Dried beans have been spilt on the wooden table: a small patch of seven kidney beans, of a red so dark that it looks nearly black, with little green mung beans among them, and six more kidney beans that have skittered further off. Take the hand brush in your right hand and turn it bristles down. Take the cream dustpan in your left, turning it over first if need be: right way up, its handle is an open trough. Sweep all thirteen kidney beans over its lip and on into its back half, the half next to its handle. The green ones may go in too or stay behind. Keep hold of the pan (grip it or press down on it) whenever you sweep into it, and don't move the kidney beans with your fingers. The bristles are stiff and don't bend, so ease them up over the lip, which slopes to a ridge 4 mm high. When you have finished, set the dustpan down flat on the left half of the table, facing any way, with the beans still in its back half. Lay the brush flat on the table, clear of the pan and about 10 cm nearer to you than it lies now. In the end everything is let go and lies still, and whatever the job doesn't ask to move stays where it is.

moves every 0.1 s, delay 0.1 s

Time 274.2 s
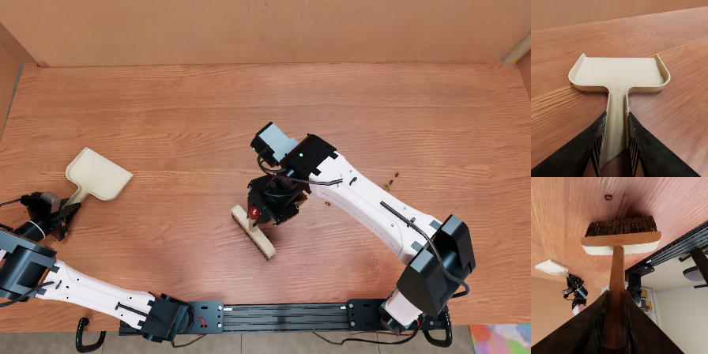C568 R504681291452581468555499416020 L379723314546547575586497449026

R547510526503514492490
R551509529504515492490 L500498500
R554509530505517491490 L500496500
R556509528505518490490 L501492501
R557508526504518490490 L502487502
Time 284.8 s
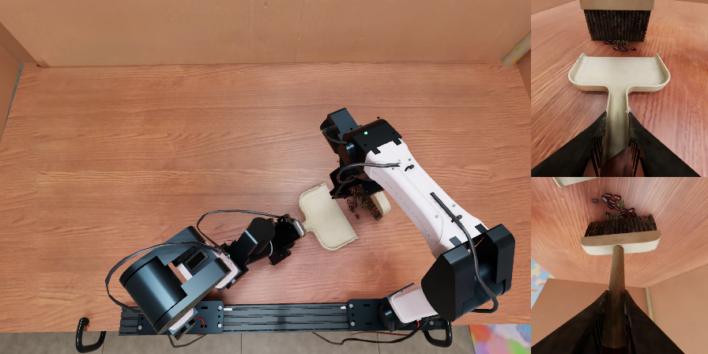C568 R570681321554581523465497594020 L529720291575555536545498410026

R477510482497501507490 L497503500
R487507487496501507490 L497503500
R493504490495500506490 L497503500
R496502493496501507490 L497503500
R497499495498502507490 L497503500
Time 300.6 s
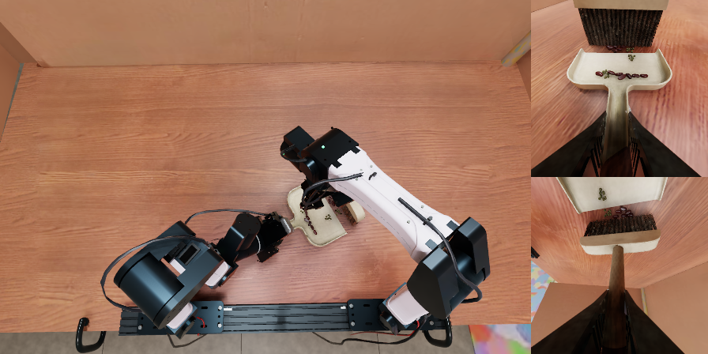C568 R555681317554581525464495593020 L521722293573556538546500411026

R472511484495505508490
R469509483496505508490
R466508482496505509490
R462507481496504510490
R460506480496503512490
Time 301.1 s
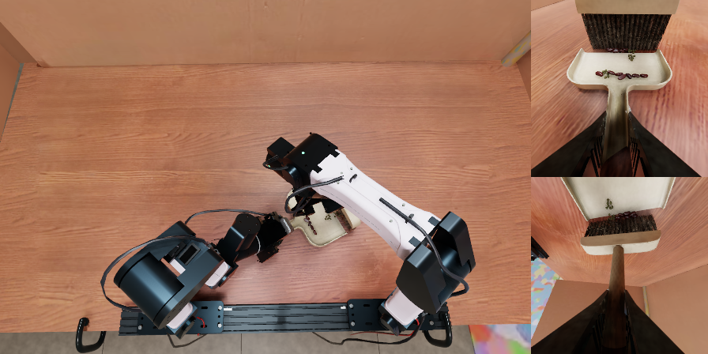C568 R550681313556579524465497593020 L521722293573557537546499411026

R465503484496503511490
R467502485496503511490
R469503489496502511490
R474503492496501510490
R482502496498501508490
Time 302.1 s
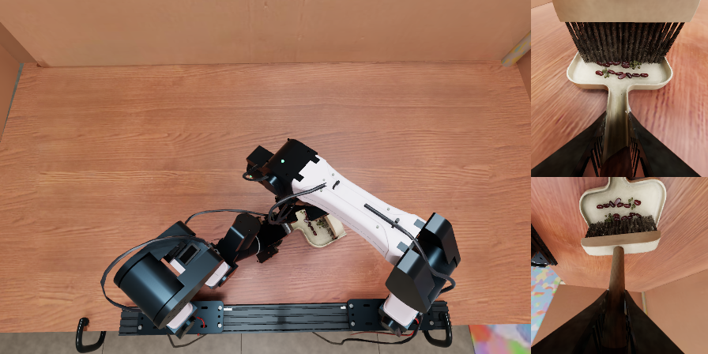C568 R541680309551583522465497593020 L521722293573557537546499411026

R490502498499501504490
R493502500499501503490
R495502500
R497502500
R498502500
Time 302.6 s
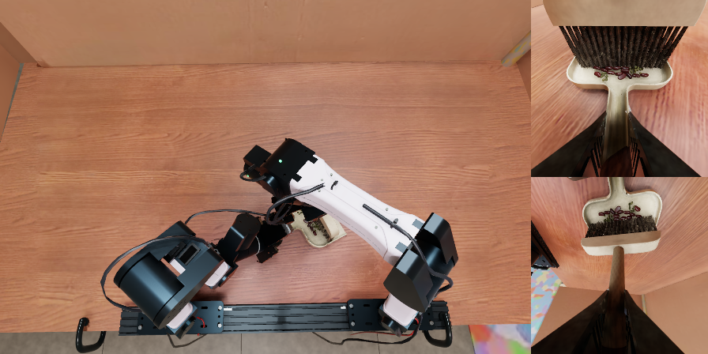C568 R539680308549584521465497594020 L521722293573557537546499411026

R498502500
R498502500
R498502500
R498501500
R498501500
R498501500
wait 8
R504499502499501502490
R508496504499501503490
R517490509497501506490
R525485512496501509490
R536478518496500509490
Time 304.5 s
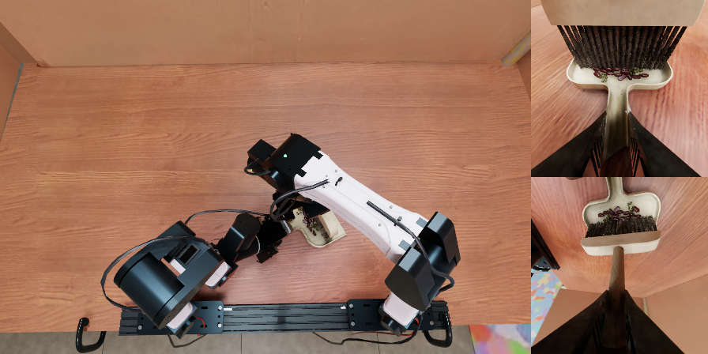C568 R541680310544588516469498595020 L521722293573557537546499411026

R545472520497497508490
R561469527501496500490
R573467532505496494490
R586470532508499486490
R595472531510501480490
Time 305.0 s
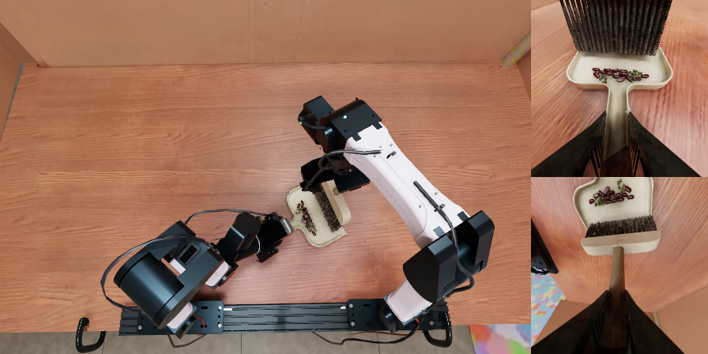C568 R558678322532594508478499597020 L521722293573557538546500411026

R586473517508502479490
R574476501503502479490
R552478492500500482490
R536479491501498484490
R529480491501497486490
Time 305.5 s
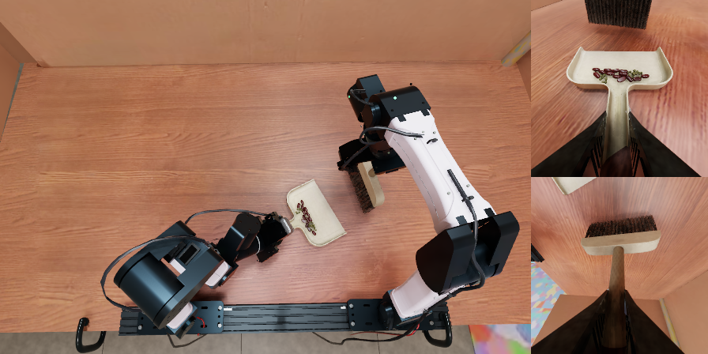C568 R576677329539591510485496599020 L521722293573557538546500411026

R528480491501497486490
R528480490501497486490
R528480490501498486490
R525481493502498487490
R520486496501499489490
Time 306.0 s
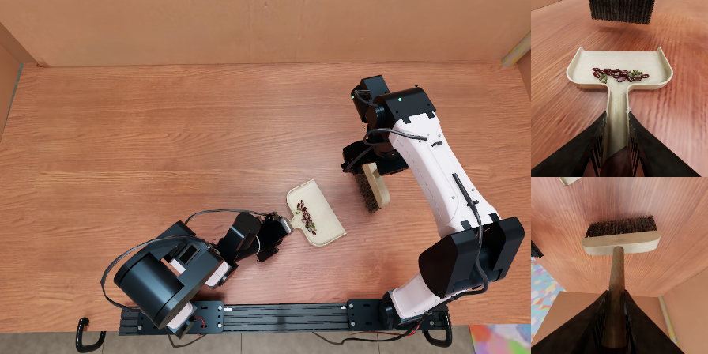C568 R579674327542590512483495598020 L521722293573557538546500411026

R515492498500499491490
R511496500500500493490
R507497500500500495490
R504498500501500497490
R502499500
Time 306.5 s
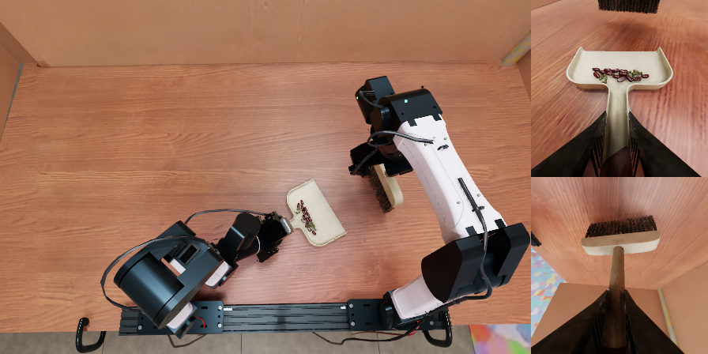C568 R582672327549586512481497598020 L521722293573557538546500411026

hold
hold
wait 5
R500498501502504500490 L500498499501500499490
R501495501504507500490 L500496499501500498490
R504489503510515500490 L499492499502500496490
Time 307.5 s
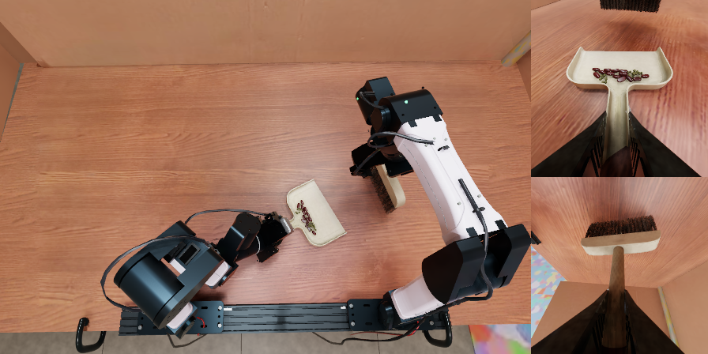C568 R583672326550586512483496598020 L521722294573557538546500411026

R506483504515522499490 L499490498503500494490
R509478508523531499490 L499489497503500494490
R511477509528537499490 L498492497501500496490
R513481508530541499490 L497497497
R514484507531542499490 L498496498
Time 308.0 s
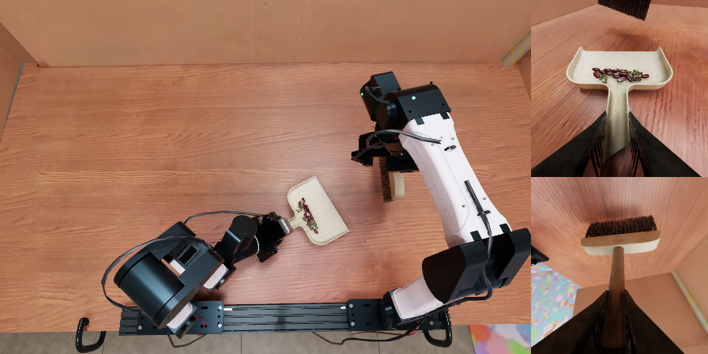C568 R587665327555583513516474595020 L521719294576552540546500411026

R514490506532542499490 L495496501501499498490
R514493505533542499490 L493496503501498498490
R514499503534542499490 L487496509501495498490
R515503500535541498490 L483497513500493499490
R516509497536541498490 L476497518500490499490
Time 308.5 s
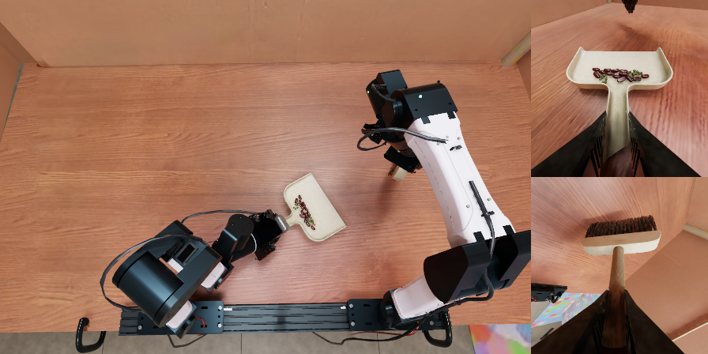C568 R594663327563577513556444561020 L518719297574551544551500414026

R516511496537540498490 L471497522501488499490
R517515495537540499490 L465496525501486499490
R516518494538540499490 L461497526501484499490
R517522492538539498490 L458496525501483499490
R516525491539538498490 L457497524501483499490
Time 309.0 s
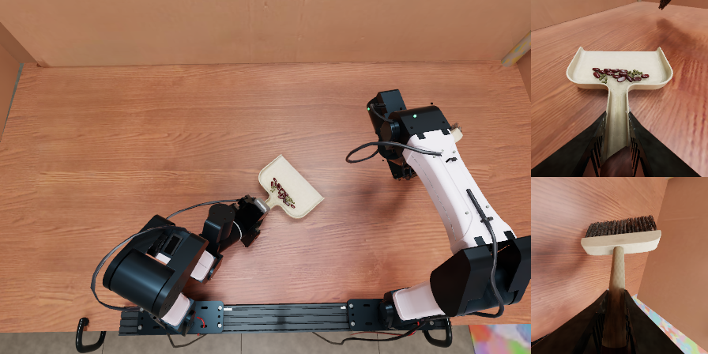C568 R600671323569571514571430502020 L504719309562551559569500428026

R517528490539538498490 L455496522501483499490
R517529489540537498490 L454496520502483500490
R517531487540537497490 L453496517502483500490
R517532486541536497490 L452496515502483500490
R517533485541535497490 L451497512502483500490
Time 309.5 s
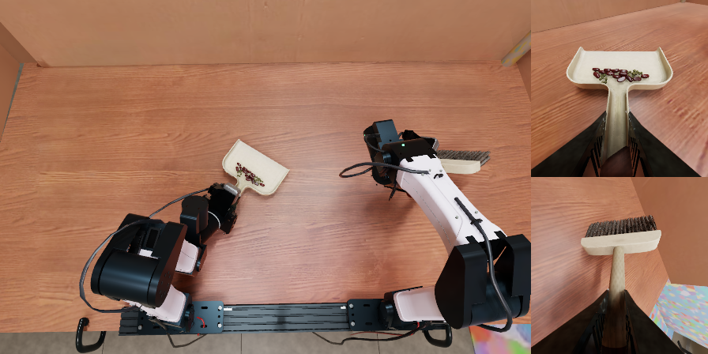C568 R605687315575565512558443442020 L484719319544551574586499449026

R518533484542535497490 L450496510502483500490
R517531483542534497490 L450498506501483500490
R517530482542533496490 L450498503500483500490
R516530482540531496490 L451498500500483500490
R516532482537529496490 L450498498501483501490
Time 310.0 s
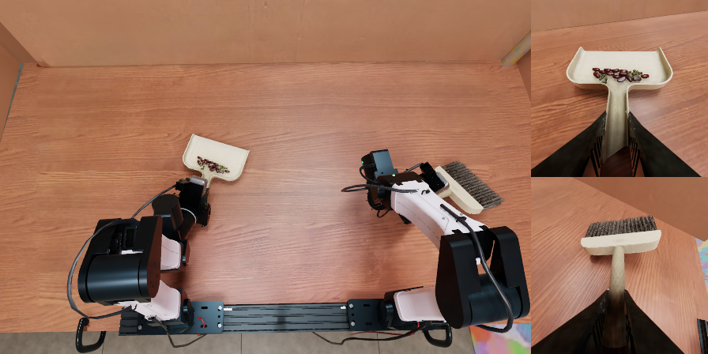C568 R610703306580559513526486405020 L463719323523551583596499474026

R514533484528524496490 L453496497501484501490
R512533486521519495490 L456497496501485501490
R508529491513512495490 L464497496501488501490
R507525493507508495490 L469496496501490501490
R506516495503505495490 L478496497501493502490
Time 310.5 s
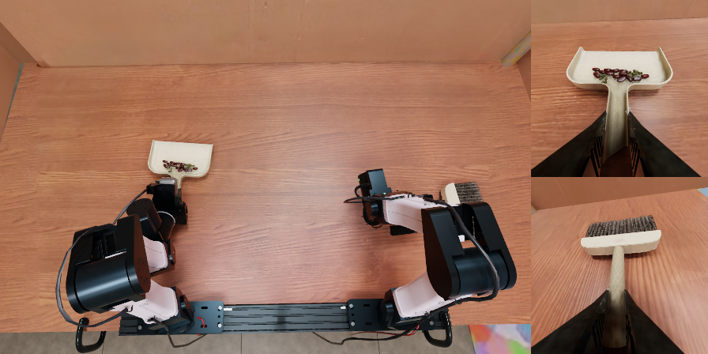C568 R612718302582556511505513401020 L445720322505552585600498495026

R505510496501503495490 L484496499501495502490
R505504496500502495490 L490495501501498502490
R505502496499501495490 L493497502500498502490
R505502497499501495490 L495497504500499502490
R504501497499501495490 L495498506499500503490
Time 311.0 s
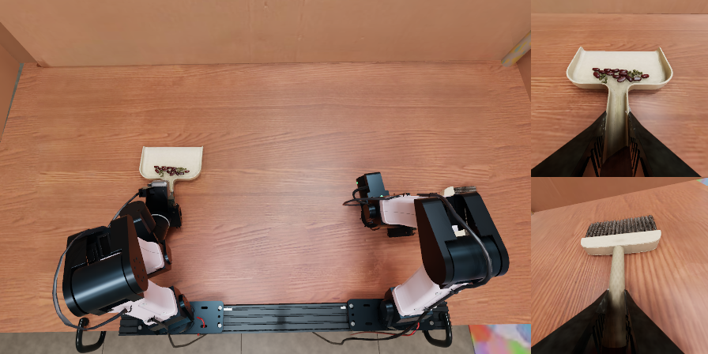C568 R612720301583555511503515401020 L443722321503555583600497499026

R504501497498501495490 L495498506499500503490
R504501497498501495490 L494497507501500504490
R503501498499501496490 L495499506501499504490
R502499500 L495501505500499503490
L495501505500499503490
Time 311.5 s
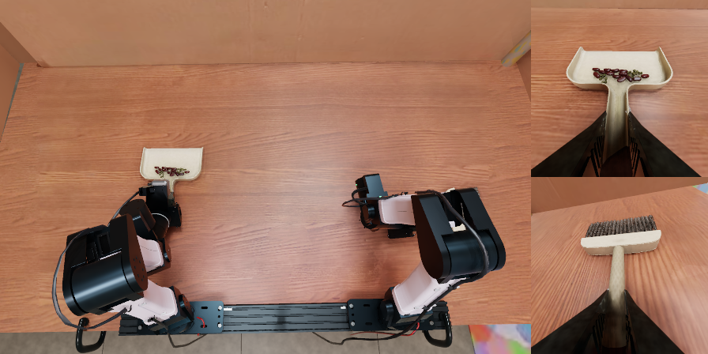C568 R613720300585552509503513401020 L442723321502557582600497499026

L496501504
L496501503
L497501503
L497501503
L497501503
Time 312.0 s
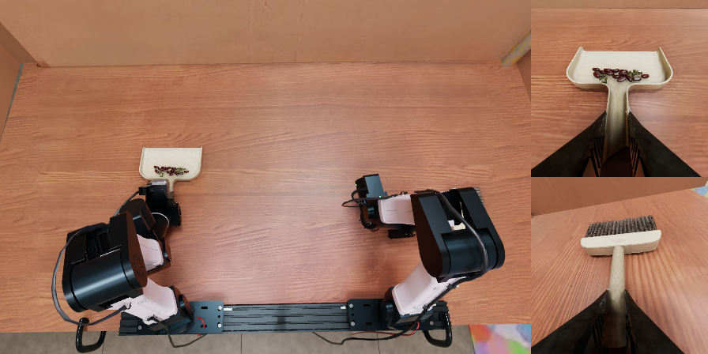C568 R613720300585551509503513401020 L442723322502557582600498500026

L497501502
hold
hold
hold
hold
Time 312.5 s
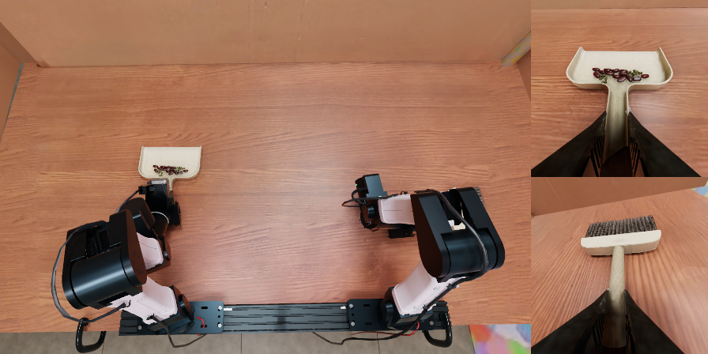C568 R613720301585551509503514401020 L441723322501557582600499500026

hold
hold
R500501500500500501514 L500500500500500501514
R500501500500500501511 L500500500500500500511
R500501499500500501509 L500500500500500500509
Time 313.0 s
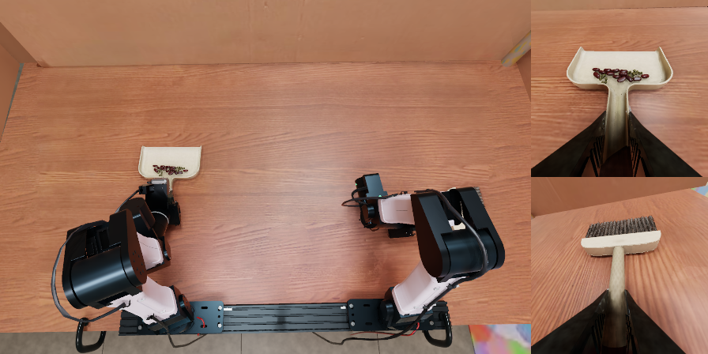C568 R613720301585551509503514401026 L441723322500557582600500500031

hold
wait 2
R500498499 L501497500
R500496499 L501494500
R498490499500500501528 L501488498500500499523
R496484500500500501528 L501481498501500500523
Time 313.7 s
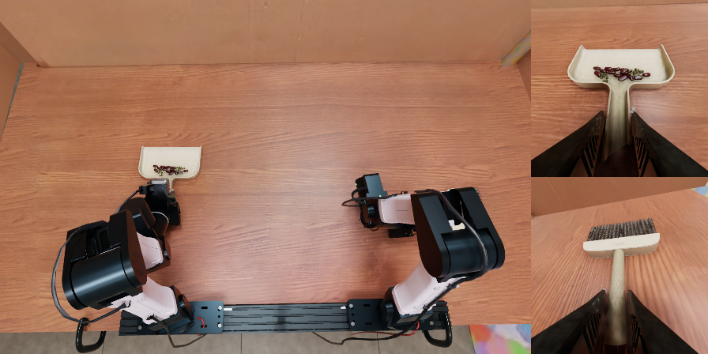C568 R613719300585551509503512401045 L441723321500559581600499500048

R492468502502500501514 L500464497503500500512
R489456505505500501500 L499451495504500501500
R486445507508500502500 L498435497507501502500
R486440508509500502500 L497427500508501502500
R488451507508500502500 L497439502507501502500
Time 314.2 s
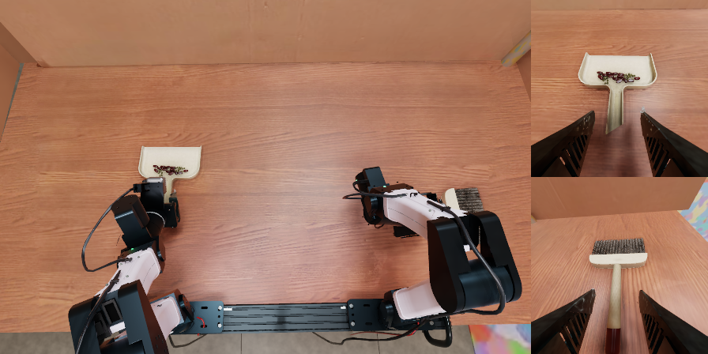C568 R611701299586551506503507400059 L442708317501562578600498500060

R490464507508501502500 L497451503507501502500
R493482504506501502500 L498473502505501501500
R495491503505500502500 L499485501504501500500
R496495502504500502500 L500491501
R496495502503500502500 L500492501
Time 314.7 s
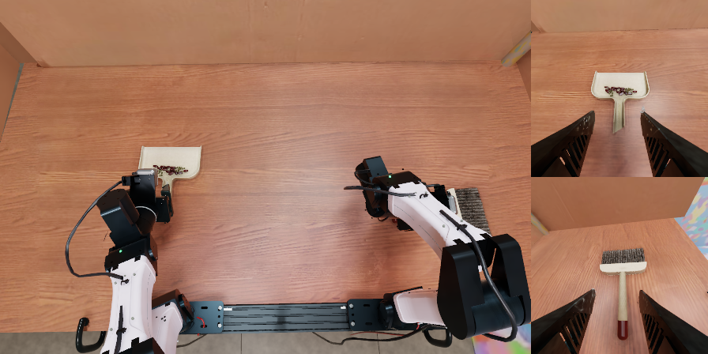C568 R609693300586551508502511401059 L441698317500558581600500500060

R496496502503500502500 L500492501
R496496501503499502500 L500492501
R497497501 L500493501
R498499500 L500495501
L500497501
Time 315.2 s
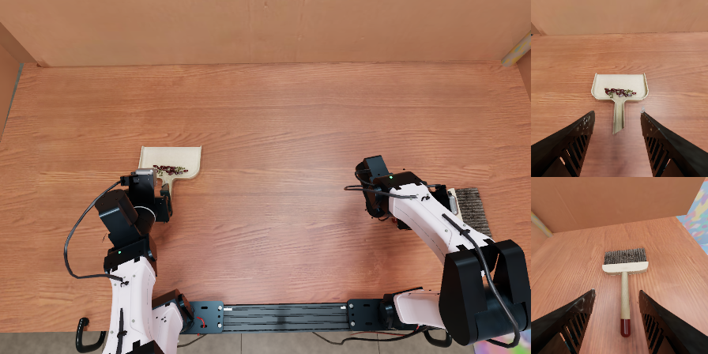C568 R608692300585551510502515401059 L441696318501557582600500499060

R499502500
hold
hold
hold
hold
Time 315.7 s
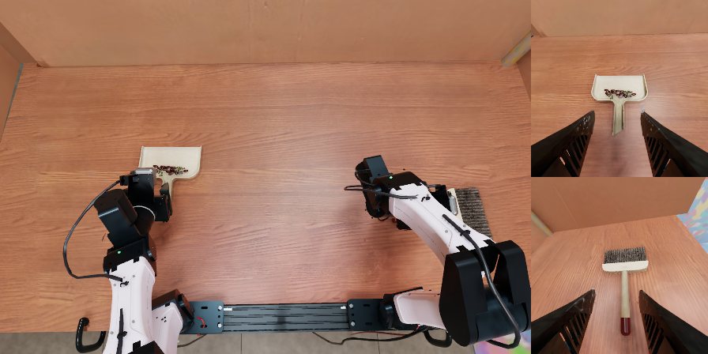C568 R608692300585552510502515401059 L442696318501556583600499499060

hold
hold
hold
hold
hold
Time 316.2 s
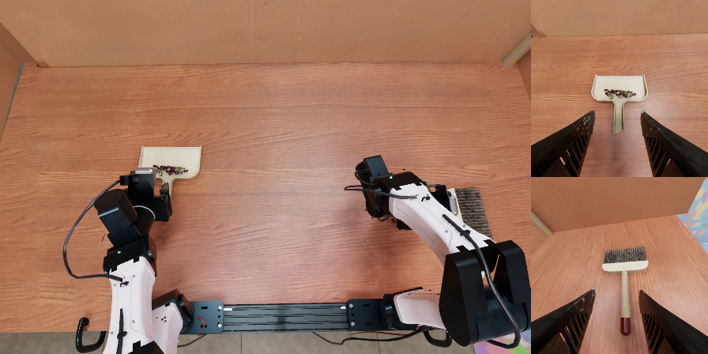C568 R608692300585552510502515401059 L442696318501556583600500499060

hold
hold
hold
hold
hold
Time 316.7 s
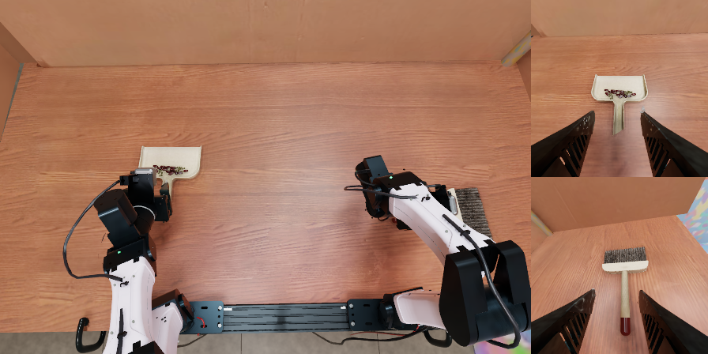C568 R608692300585552510502514401059 L442696318501556583600500499060

done
